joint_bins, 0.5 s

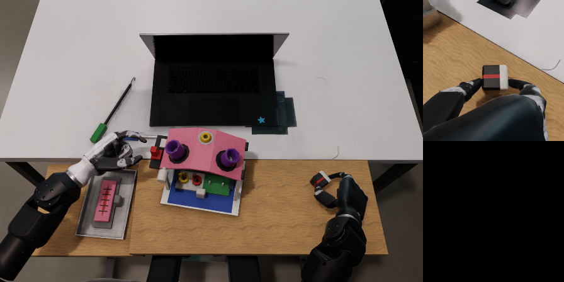R joints -23 6 -29 -10 -82 21 48, 480 -271 47, 54 45 -71, 64 -76 1, 34, tips 10 90 163, 11 146 178, -5 101 117, -19 108 113, -38 117 110. L joints -28 42 -29 11 -52 -4 -17, 474 175 161, -5 -99 16, 100 -4 6, 32, tips 11 102 158, 11 158 162, 26 112 111, 34 109 111, 57 108 108. Camera 133 -19 880, 47 4 -88, 9 -100 0

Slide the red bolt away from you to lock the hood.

126 132 121 128 126 121 129 0 128 128 128 128 128 128 128 128 128 128 128 128 128 128 128 128 124 130 130 113 135 122 147 128 128 128 128 128 128 128 128 128 128 128 128 128 128 128
